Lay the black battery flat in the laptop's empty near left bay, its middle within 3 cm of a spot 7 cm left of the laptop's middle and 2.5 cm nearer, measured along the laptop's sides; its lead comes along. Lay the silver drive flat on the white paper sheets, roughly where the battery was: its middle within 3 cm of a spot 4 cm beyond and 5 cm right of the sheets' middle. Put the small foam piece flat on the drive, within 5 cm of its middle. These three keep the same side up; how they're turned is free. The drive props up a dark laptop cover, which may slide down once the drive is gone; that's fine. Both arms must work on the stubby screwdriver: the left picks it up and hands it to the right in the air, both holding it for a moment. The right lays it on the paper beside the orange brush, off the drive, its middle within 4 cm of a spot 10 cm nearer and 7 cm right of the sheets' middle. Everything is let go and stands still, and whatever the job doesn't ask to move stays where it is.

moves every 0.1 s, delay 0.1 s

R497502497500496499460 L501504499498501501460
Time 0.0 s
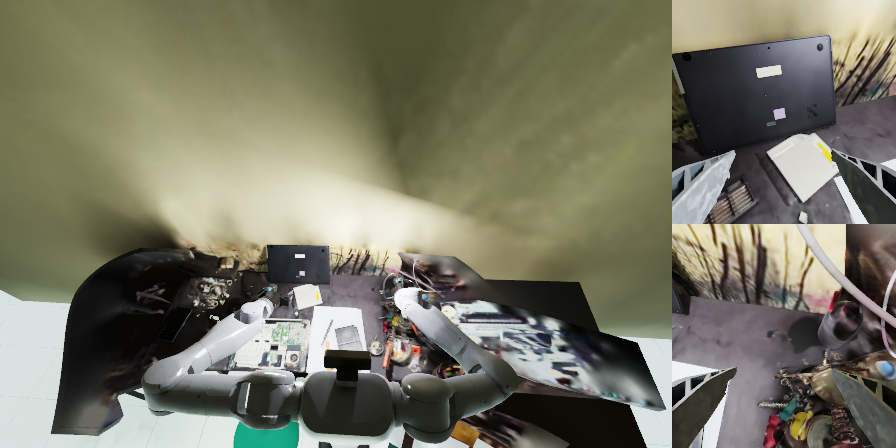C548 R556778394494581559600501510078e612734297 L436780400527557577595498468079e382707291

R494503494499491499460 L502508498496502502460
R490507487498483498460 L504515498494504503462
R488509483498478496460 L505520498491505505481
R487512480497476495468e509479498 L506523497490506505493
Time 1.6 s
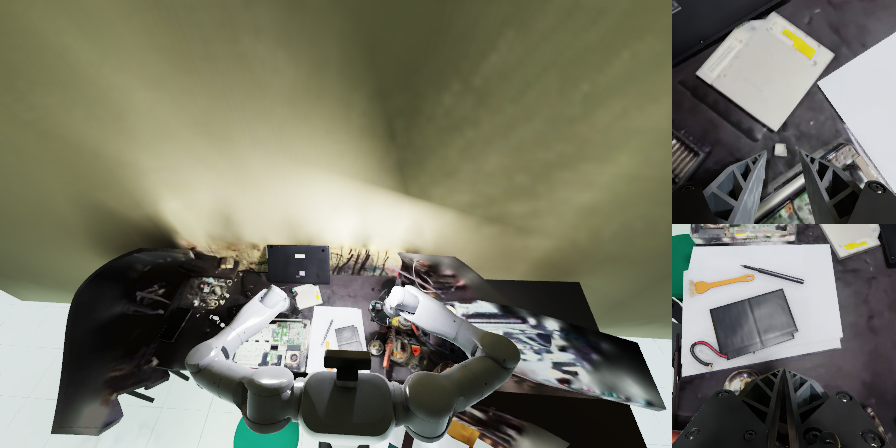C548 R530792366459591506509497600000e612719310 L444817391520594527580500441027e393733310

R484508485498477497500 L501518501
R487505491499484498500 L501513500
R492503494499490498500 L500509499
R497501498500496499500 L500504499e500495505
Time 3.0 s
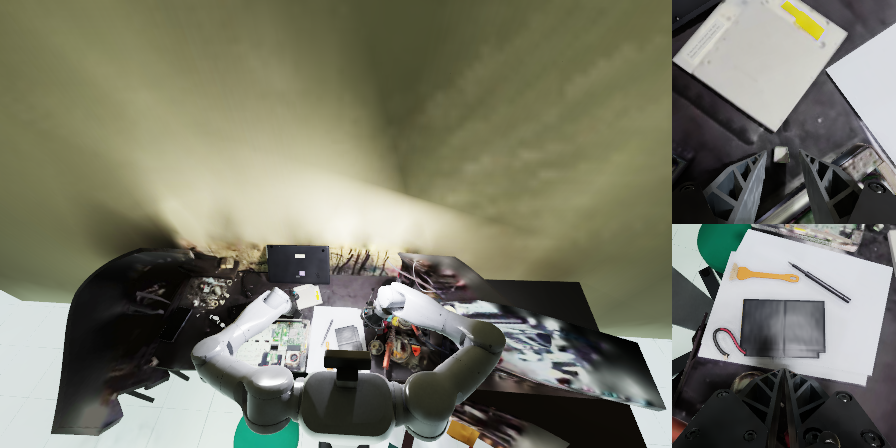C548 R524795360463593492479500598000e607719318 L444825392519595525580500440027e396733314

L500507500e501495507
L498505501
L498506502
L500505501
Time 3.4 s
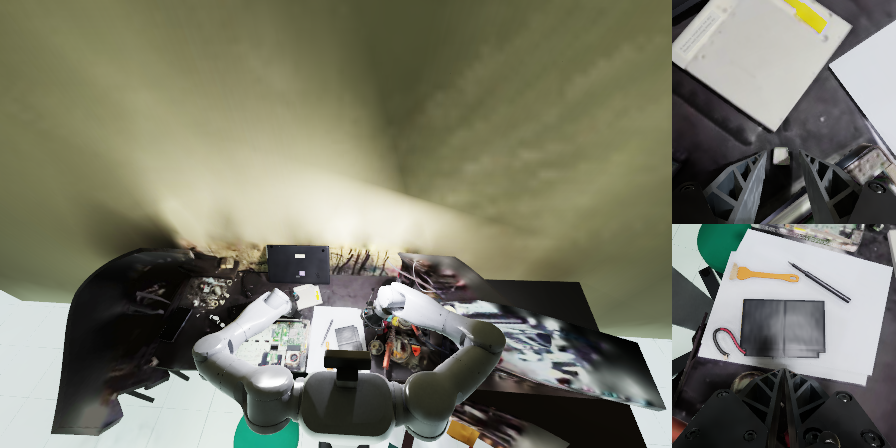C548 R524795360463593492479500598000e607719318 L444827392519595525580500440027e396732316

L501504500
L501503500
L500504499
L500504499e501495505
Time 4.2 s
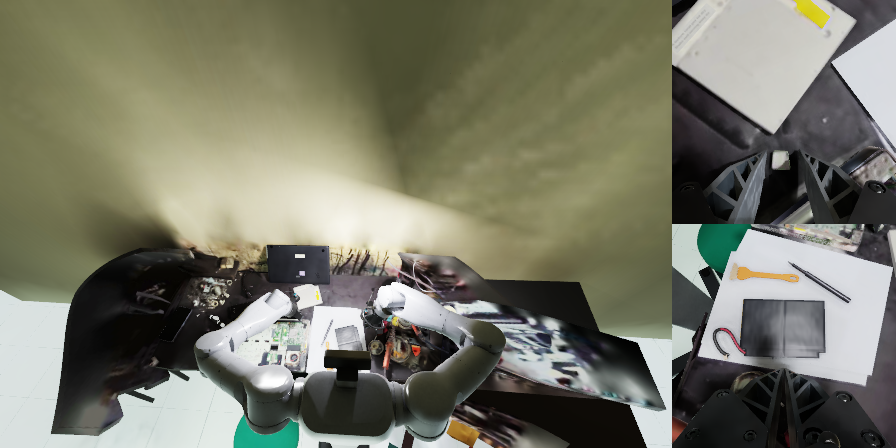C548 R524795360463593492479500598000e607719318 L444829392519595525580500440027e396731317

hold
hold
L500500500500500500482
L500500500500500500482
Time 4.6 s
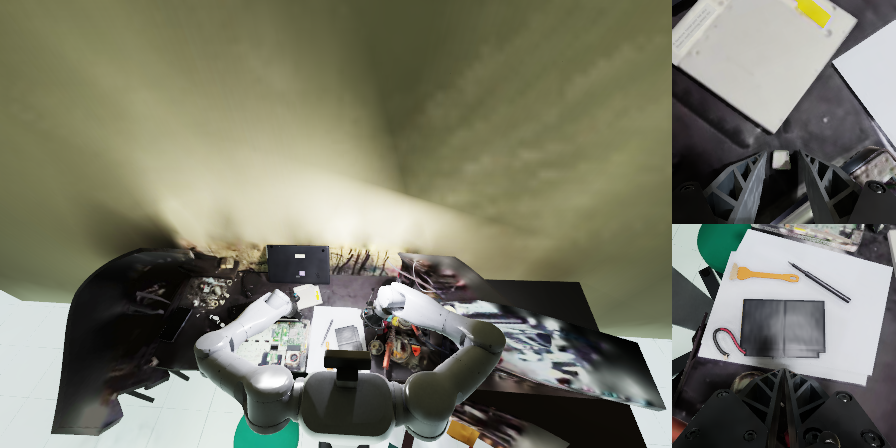C548 R524795360463593492479500598000e607719318 L444829392519595525580500440023e396731317

L500500500500500500491
hold
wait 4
L501496500
L501492501
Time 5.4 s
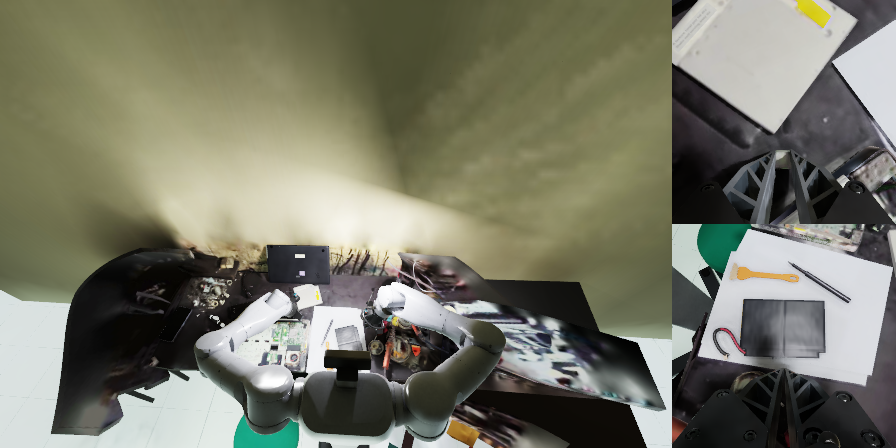C548 R524795360463593492479500598000e607719318 L444829392519595525580500440012e397731317

L504485509
L506480518
L517484534e515496526
L522492545e526499538
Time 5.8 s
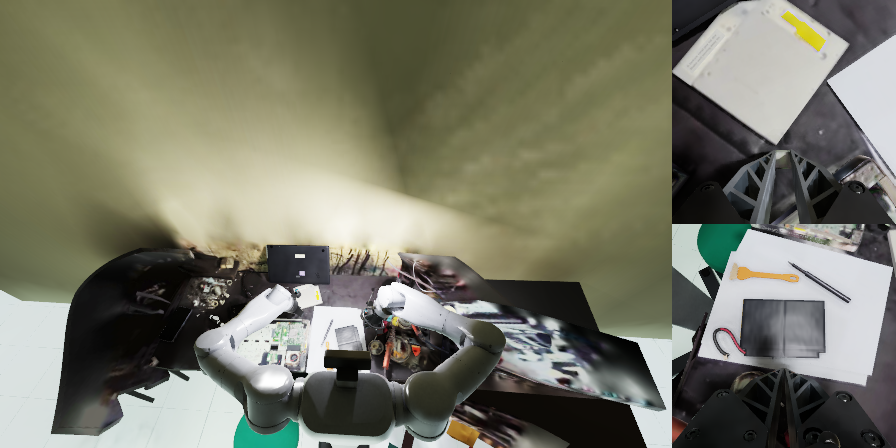C548 R524795360463593492479500598000e607719318 L447824396519595524580500440012e398730320

L521498544
L517503537
L510508522
L505510511
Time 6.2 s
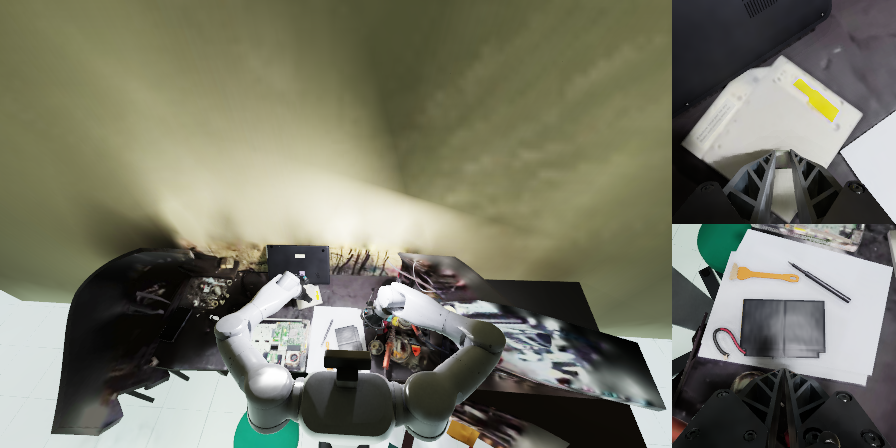C548 R524795360463593492479500598000e607719318 L455824411519595525580500440012e409731332

L500509503
L500506500
L500504500e501495504
L499502500e500494504
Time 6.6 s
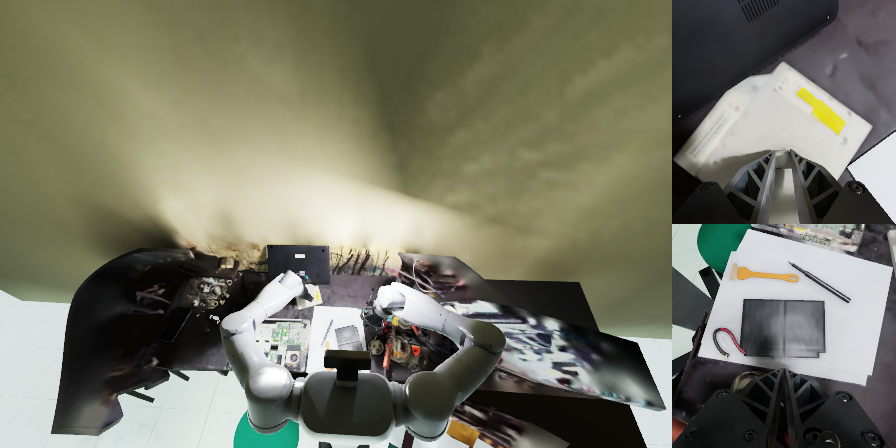C548 R524795360463593492479500598000e607719318 L456827413519595525580499440012e412732334

L497499502
L499499502
hold
hold
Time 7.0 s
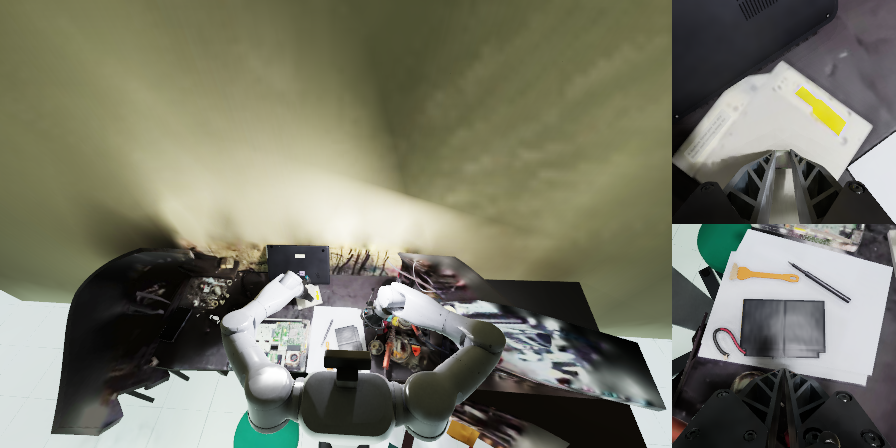C548 R524795360463593492479500598000e607719318 L456827413519595525580500440012e412731335

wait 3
R500502500 L500498500500500500540
R500505500 L500497500500500500540
R499511499 L500488499500501500540
R499515498 L500479498500501500534
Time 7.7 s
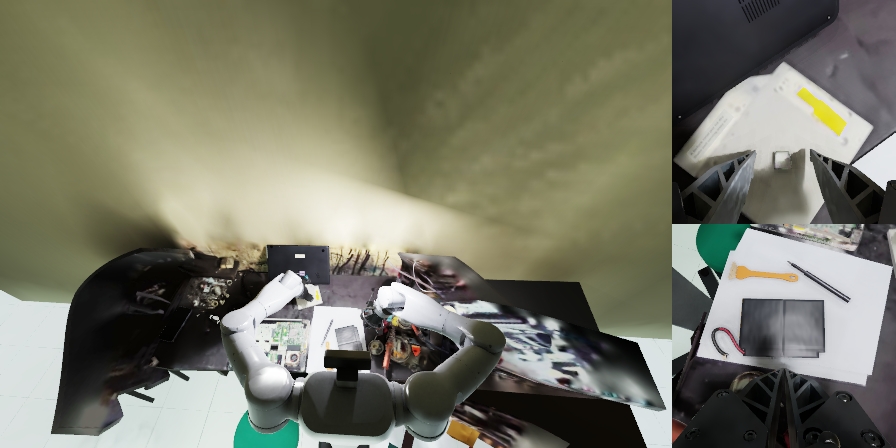C548 R524796361463593493479500598000e607720318 L456826413519595525580500440051e411730335

R499517497500500499500 L506475491500503499521
R499518498 L511475483500506500508e485481494
R498519497 L520485468500511500500e484482492
R498519497500500499500 L526493457500516501500
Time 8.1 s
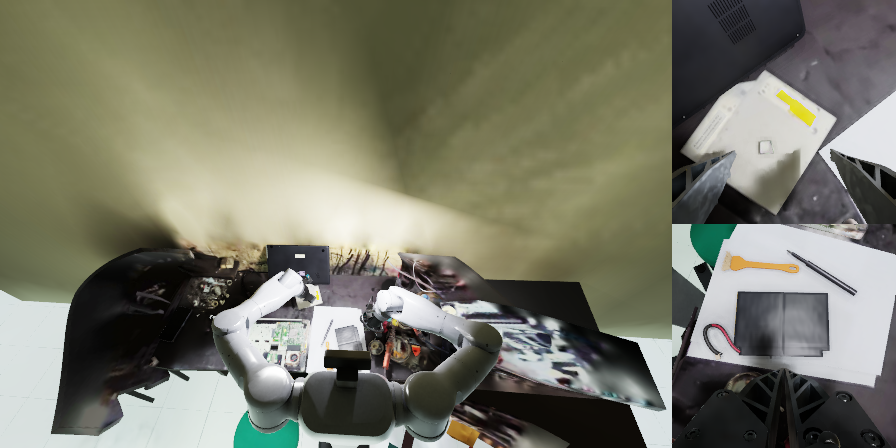C548 R524803360464593493480499598000e606722318 L459817407521595524576500435078e407725333

R499518497 L530500448499518501500
R499518497499499499500 L532500447499518501500
R499518497499499499500 L532501446499517501500
R498518497500500499500 L532502446499518501500
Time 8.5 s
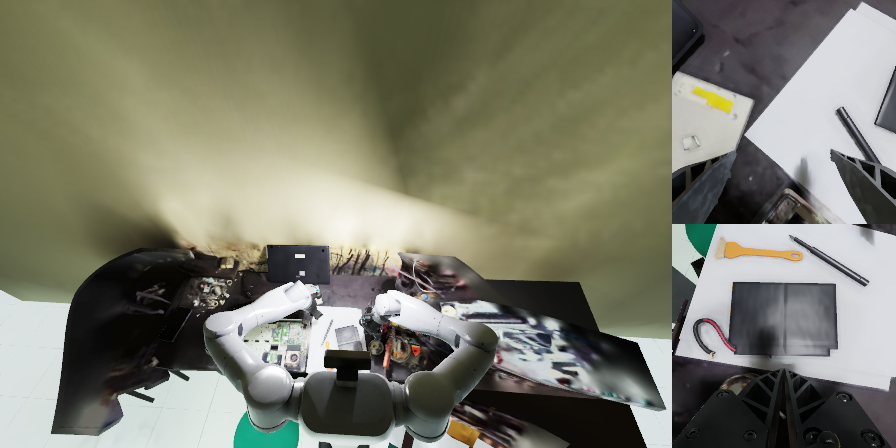C548 R524810360465594493480500598000e604725319 L471816387524595518557501418078e402722330

R498519497 L532502445498518501500e500492503
R498519497 L532501444498518501500e503492506
R498518497500500499500 L531501450500518500500
R498518497 L531504451499517500500
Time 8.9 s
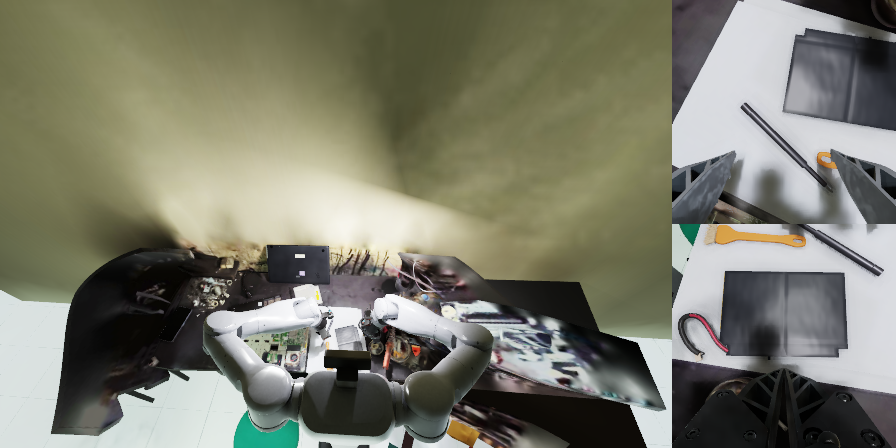C548 R524817359466594494480499598000e603727320 L483817366527596510535501406078e402721330

R498517497499500499500 L522511463499512500500
R499516497 L515517474499508500500
R498511498 L506515487499503501500e510499510
R499508498 L503511495e508494510
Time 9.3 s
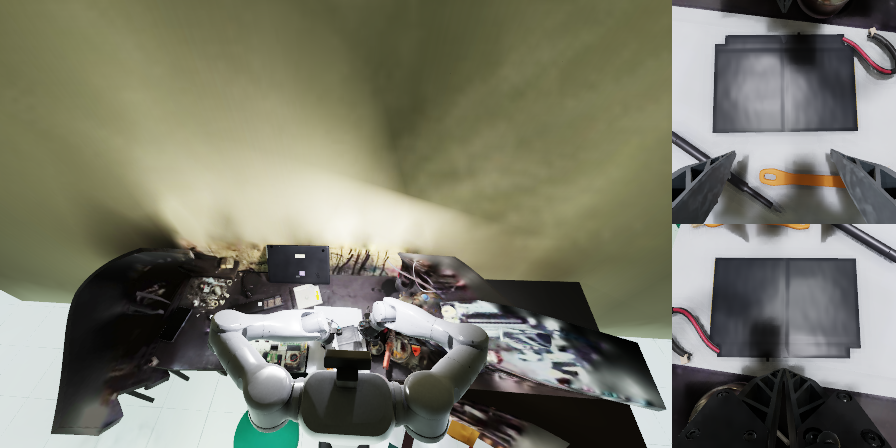C548 R524823359467594494481500598000e601730320 L490822352528596505520500402078e405723332

R499504499 L499505502
R499502499
R499501499
hold
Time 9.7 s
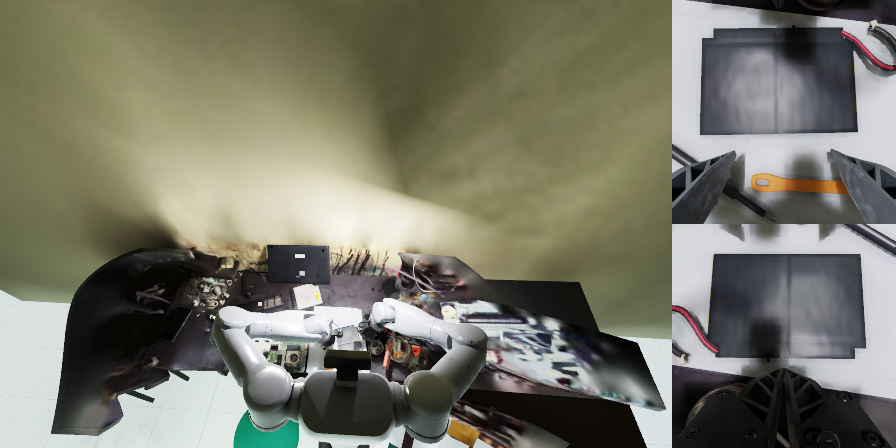C548 R524824359467594494481500598000e601731320 L490824352527596505520500402078e407722335

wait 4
R499503500 L501502500
R499505500 L501504501
R500505499 L501505500
R500505500 L501505499
R500506500 L501505499e505496506
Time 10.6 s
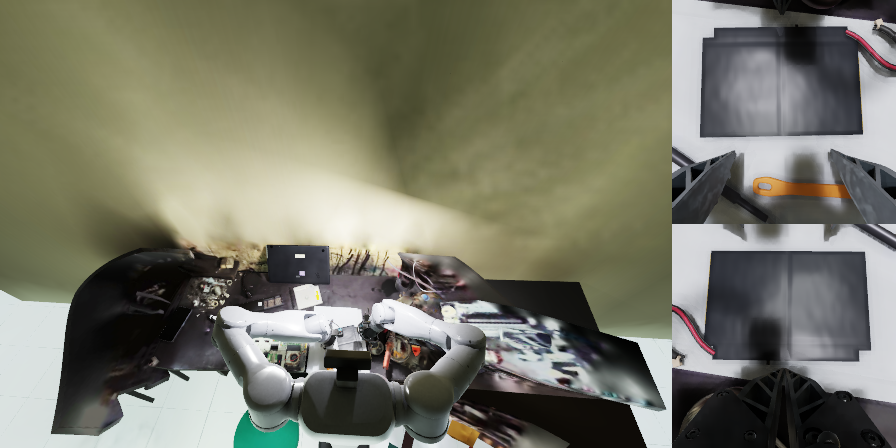C548 R523826359467594493480500598000e600731321 L491825352527596506520500402078e408723335

R500505499 L501505500e505494507
R500505499 L500504502
R500506500 L501505501
R500506500 L501505500
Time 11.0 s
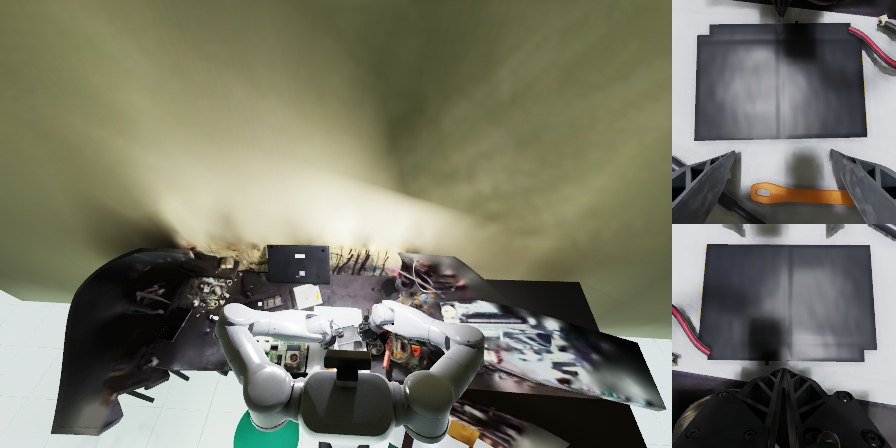C548 R523828359467594494480500598000e600732321 L491827353527596505520500402078e410722337

R500504500 L500505499
R500503500 L500504499
R500503500 L500503499e503496504
R500500500 L500500500
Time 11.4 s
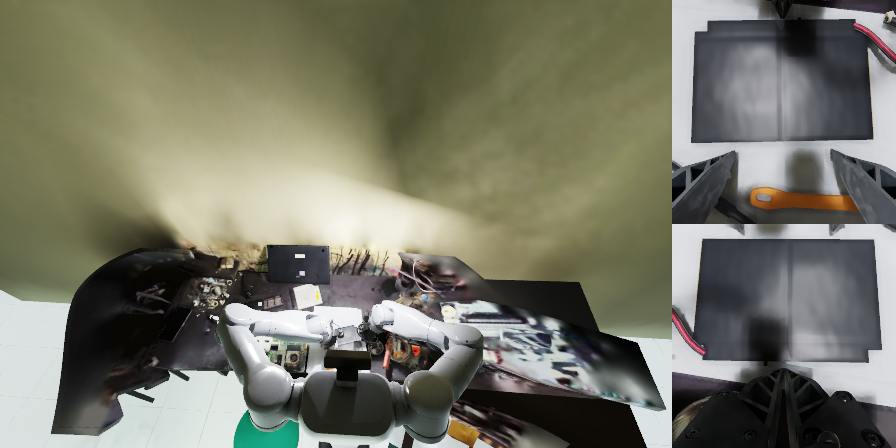C548 R523829359467594493480500598000e599733321 L492828353527596505520500402078e411722337

L500500500
hold
R500498500
R501497500
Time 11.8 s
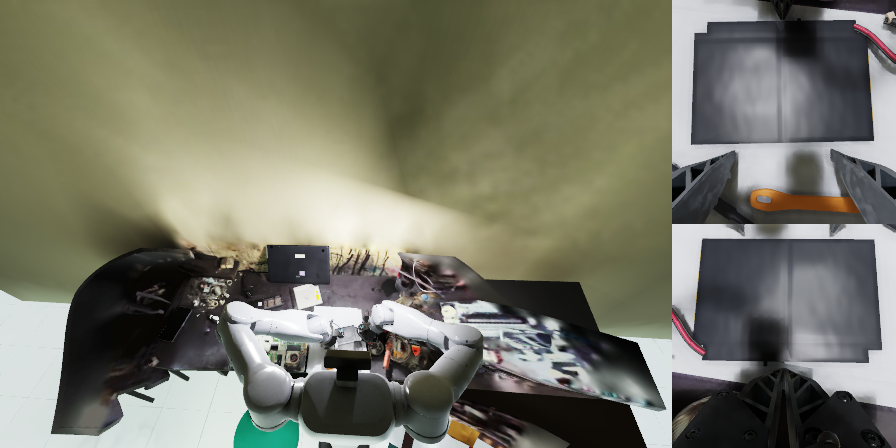C548 R523829359467594493480500598000e599733321 L492828353527596506520500402078e411721338

R501498500
R501499501
R500497501 L501500500
R499496500 L502500500
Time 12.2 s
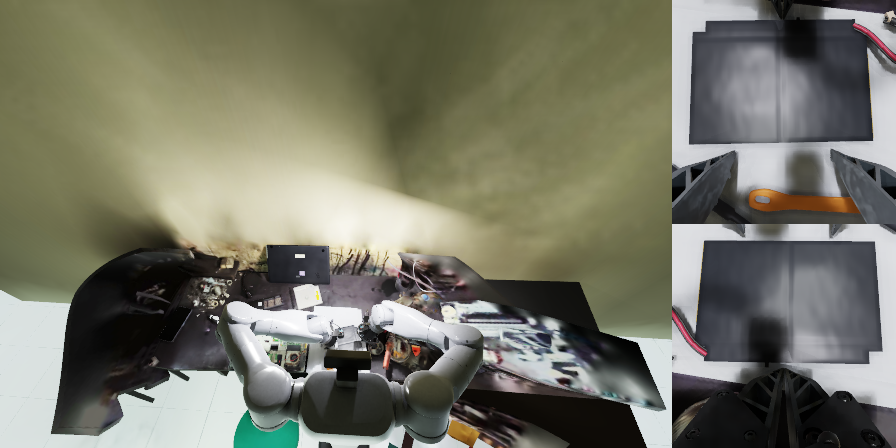C548 R523829358467594493480500598000e599733321 L492828353527596505520500402078e412722338

R495497500 L505500501
R493498499 L508500502
R489497498 L509499502
R487496496 L509497502
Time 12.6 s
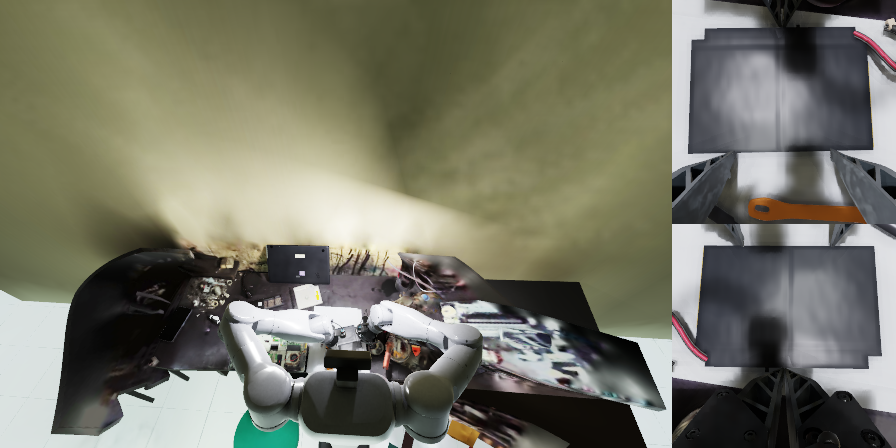C548 R522829358468595493481500598000e599733321 L494828353527596505520500402078e413722339

R487496495 L508495502e507494507
R484495494 L511494503e508493508
R485495494500498503500 L511494503
R486495494499498503500 L511495503501501497500
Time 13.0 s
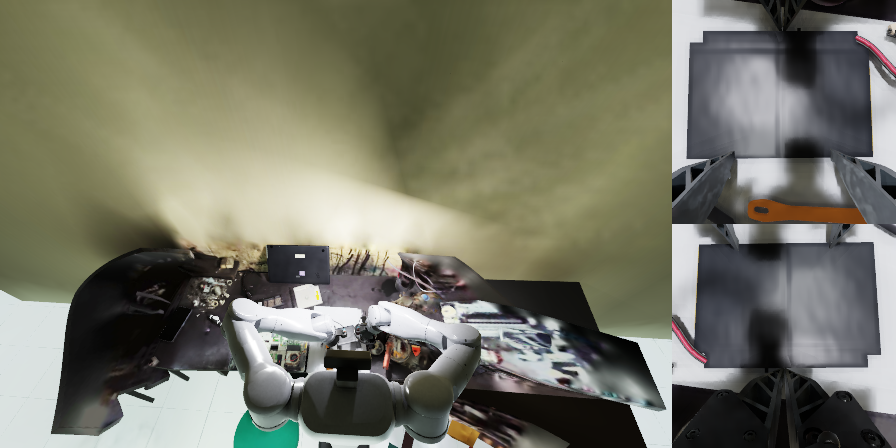C548 R521829358470595495483500598000e598733322 L494828353524597504521499402078e415721341

R486494494499498503500 L511494503501501497500
R486494494499498503500 L511494503501501497500
R486494494499498504500 L511494503501501496500
R486494494499497504500 L511494503501500496500
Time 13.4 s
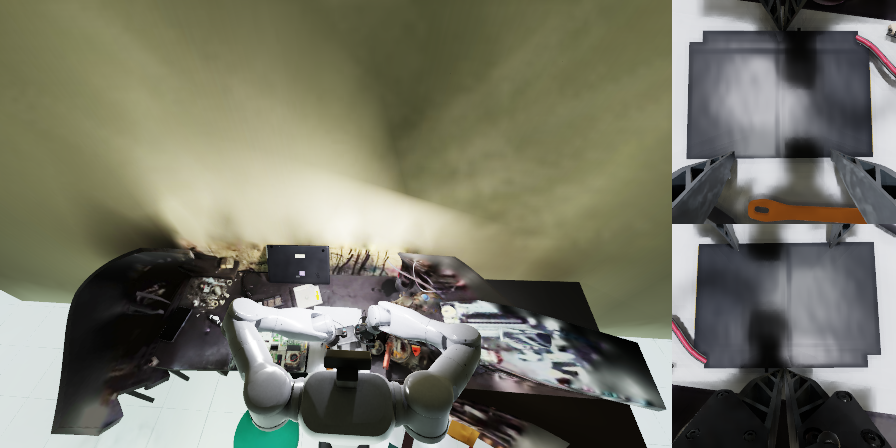C548 R521829358470595495483500599000e598734322 L494828353524597504521499402078e415721341

R486495494499497504500 L511494503501500497500
R486495494499498503500 L511494503502500497500
R486495493499498503500 L511494503502501497500
R486494493499498503500 L511494503501501496500
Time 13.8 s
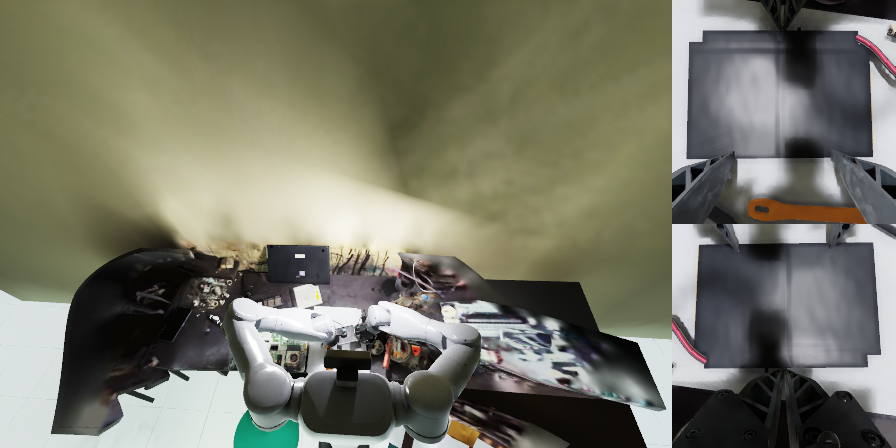C548 R521829358470595495483500598000e598734322 L494829353524597505521499402078e415721341

R487494493499498503500 L511494503501501496500
R487495493499498504500 L511494503501501496500
R486495494499498504500 L512494503501500497500
R487494494499498503500 L512494503501500497500
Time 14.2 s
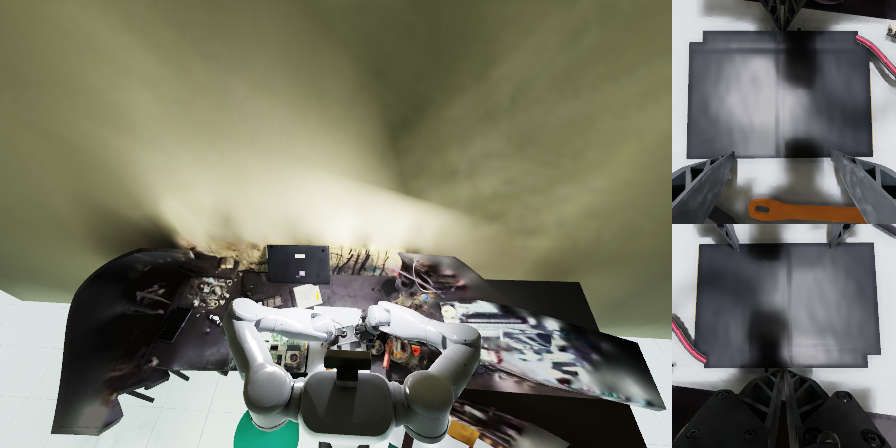C548 R521829358470595495483500598000e598734322 L494829353524597504521499402078e415721341

R487494493499498503500 L512494503501501497500
R487495493499498503500 L512494503501501496500
R487495493499497503500 L512494503502501496500
R487490493499497503500 L512489503502501496500
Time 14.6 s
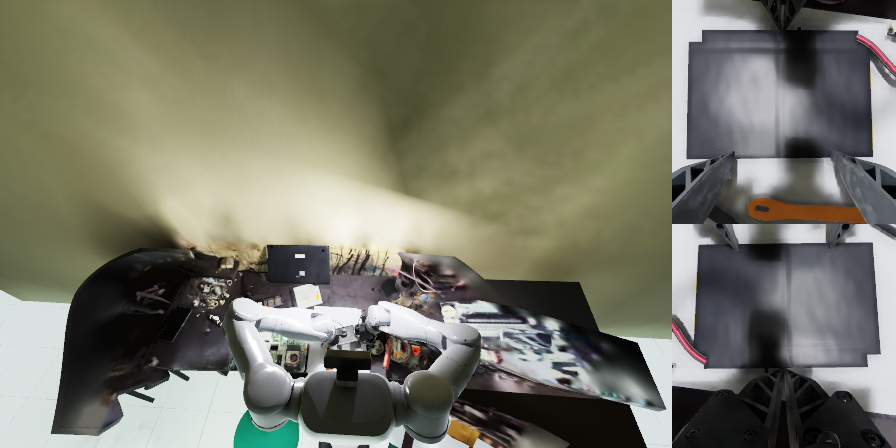C548 R521829358470595495483500599000e598733322 L494829353524597504521499402078e415721341

R487485493499497503500 L512484502501501496500
R482477493499498504500 L507476503501501497500
R478472494499499504500 L503471504502501496500
R462475493500500504500 L486476504502502496500
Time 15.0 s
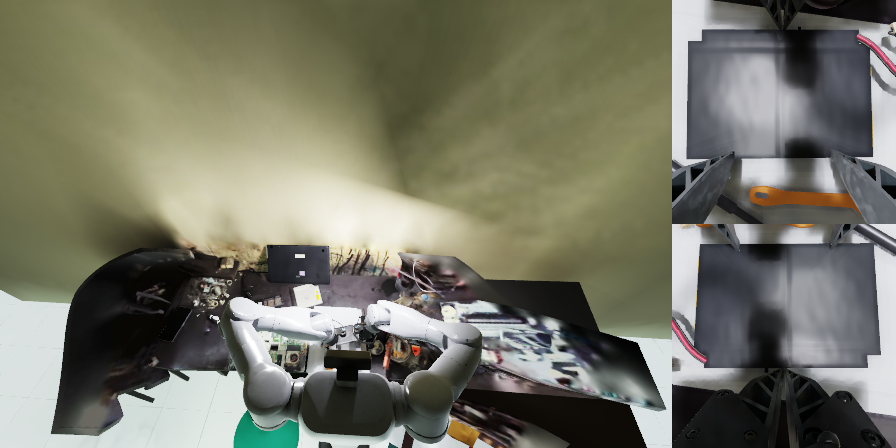C548 R519824357470595494483501599000e597733323 L492824352524597504521499402078e412718340

R446481491499501505500 L470482503502504496500e474472483
R432487487499500508500 L456490500501504497500e470473476
R427491486499500509500 L451493499501504497500
R426492485498501511500 L450494497501504497500
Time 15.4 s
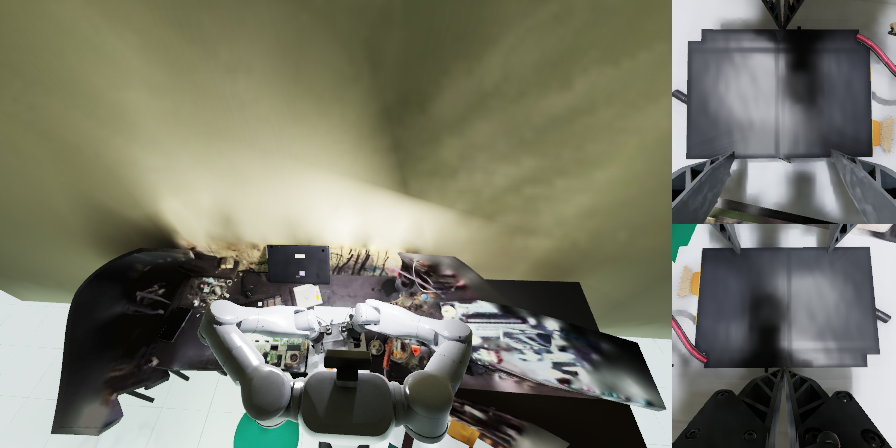C548 R502820357467594496488500599000e591736326 L475820353525597503515499401078e402709332

R425492485497501512500 L450494498501504497500
R427492485497501512500e462518507 L451494498501504497500
R426490486498502513500e462517505 L450494499501504497500
R426489486499501514500 L450494498500504496500
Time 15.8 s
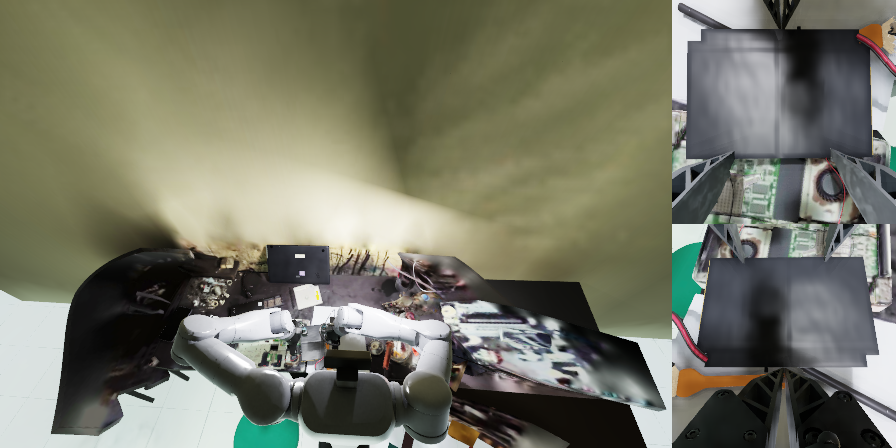C548 R478820355455589497493500600000e577745329 L450820353525597502509500400078e390703317

R426489486499501514500 L450495498500504497500
R426489486499502514500 L450496498501504497500
R426488486498502514500 L450496498501504497500e491508464
R426488485498502513500 L450496497500504497500
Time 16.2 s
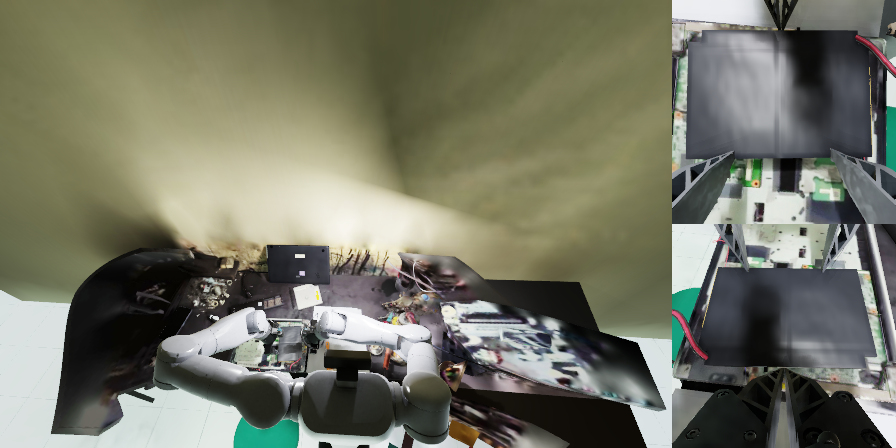C548 R453820353443582499498499600000e562752328 L425820353525597500503500400078e384703303

R427487486499502512500 L451497498500503497500
R426486485499502511500e449503493 L450497497500504497500
R426485486500503510500e446499492 L450497498501504497500
R434487486501502508500 L458501498501504498500
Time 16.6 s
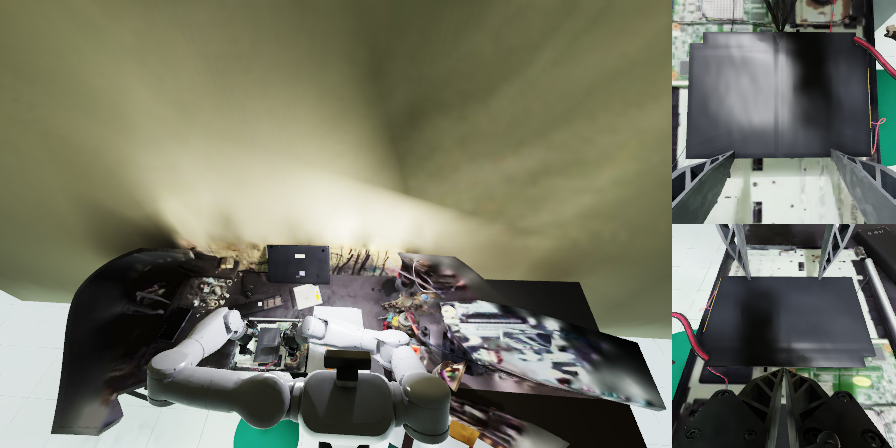C548 R428820351434575503505500600000e544756326 L400820352526597499497500400078e382705296

R442490485500501506500 L466504497500504498500
R460495488499500505500 L483508499500503498500
R474499491499499504500 L498512500
R485500493499498503500 L509509501500502497500
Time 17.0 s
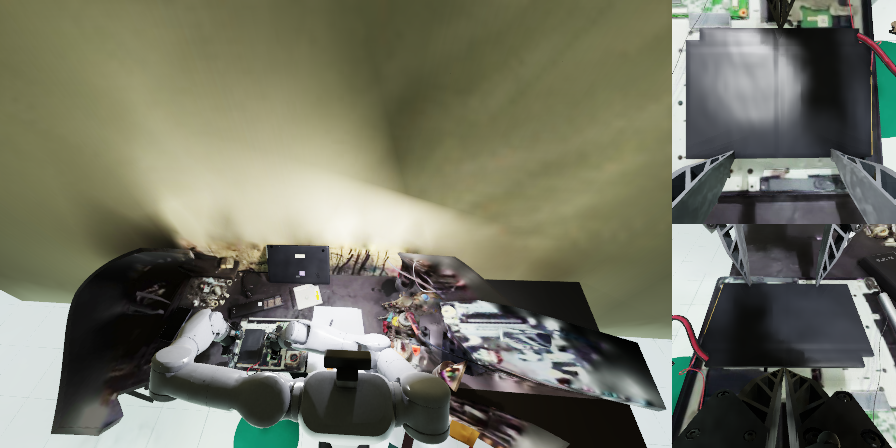C548 R412822350432573506508499600000e528755322 L385822352525597499495500400078e383705299

R488496492500498503500 L511505501500502497500
R489492494500499503500 L513501503500502496500
R489490494500499504500 L513499502500502496500
R489489494500499504500 L513498503501502497500e500503498
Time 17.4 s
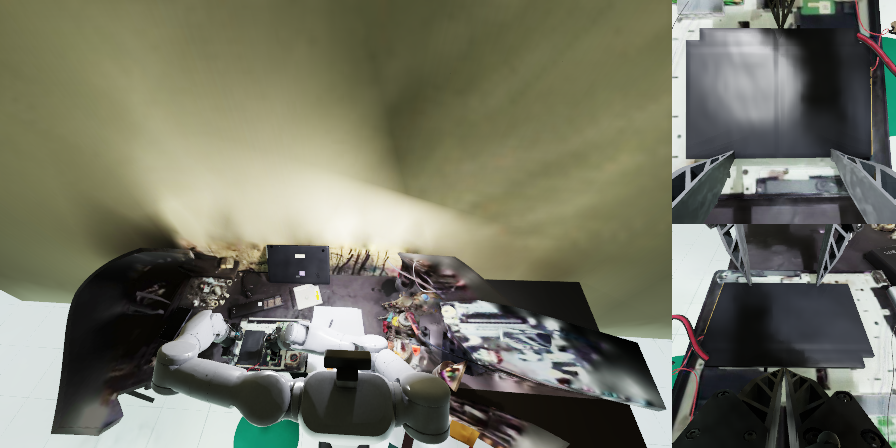C548 R412824350432573505508500600000e526755321 L384825351525597498495499400078e384705302

R490489494500499503500 L513498503501501497500
R490489494500499503500 L514499502500501496500
R490489494499498503500 L514498502500501496500
R490489494499498504500 L513498503501502497500
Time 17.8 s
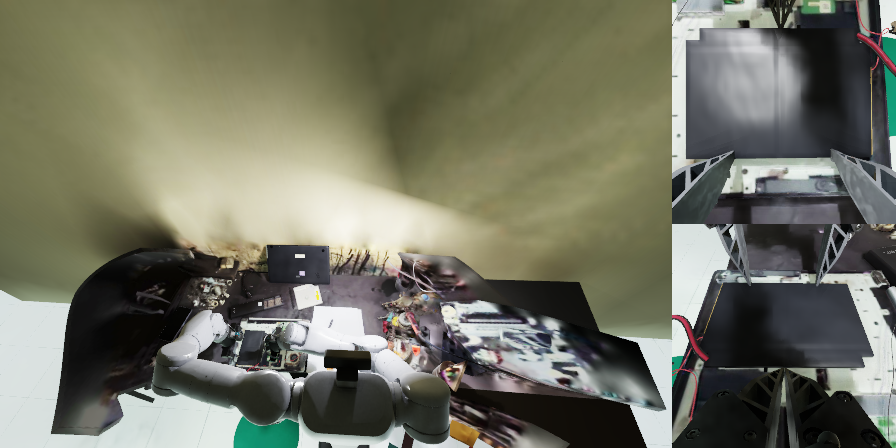C548 R411824350432573506508500600000e526755321 L384825351525597498495499400078e384706301

R490488495500499504500 L513498504501502497500
R490489495500499503500 L514498504501502496500
R491489495500499503500 L514498504501501496500
R491489495500499503500 L514498504501501496500
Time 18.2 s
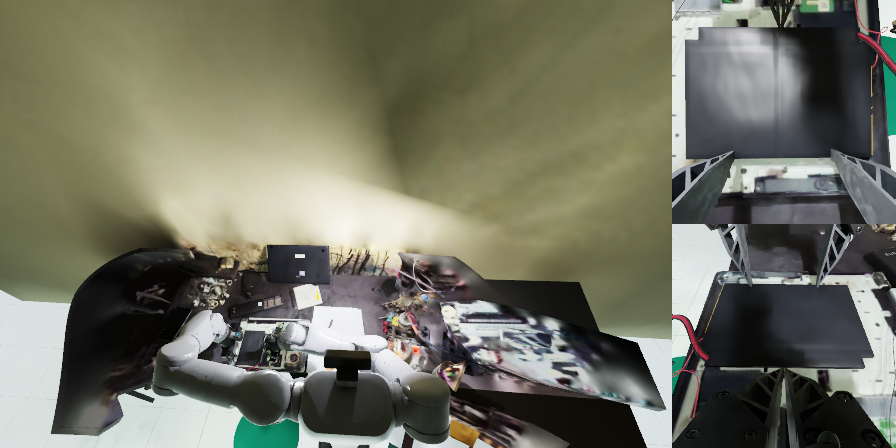C548 R411824349432573505507500600000e526755321 L384825351525597498495499400078e384706301

R490489495500499503500 L514497504501502496500
R490489495500499503500 L514497504501502497500
R492491495500499503500 L515498504501502497500
R494492496499499503500 L517499504501501496500
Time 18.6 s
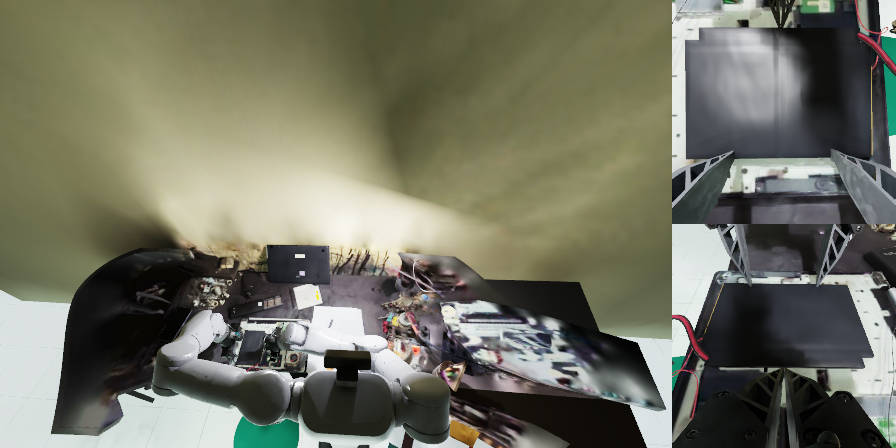C548 R411824350432573506508499600000e526755321 L384825351524597498495499400078e384706301

R498495497499498503500 L517499505501501496500
R501497498500498504500 L517499506501502496500
R504498500500499503500 L512499505501502497500
R506499500 L506498503501502497500
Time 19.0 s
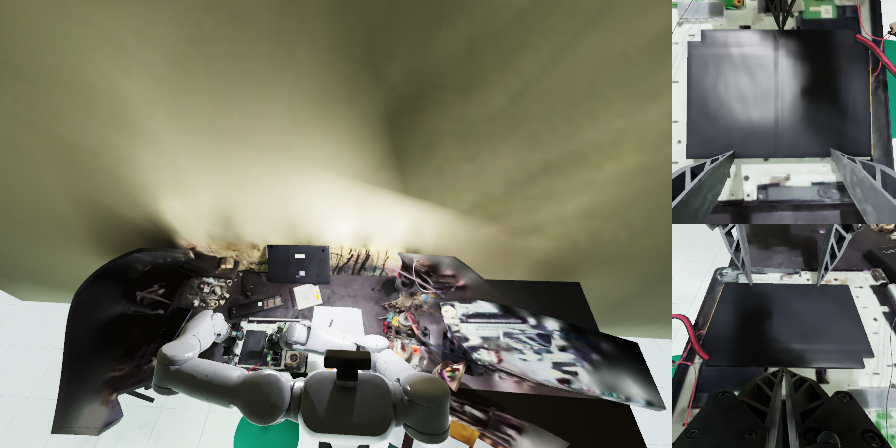C548 R413825350431572505507499600000e528755322 L385825352526597498494499400078e384706302

R507494501 L500493501
R508489502 L494489501
R516481507497503501500 L487484506501502502500
R523475510495506502500 L483480511502504505500
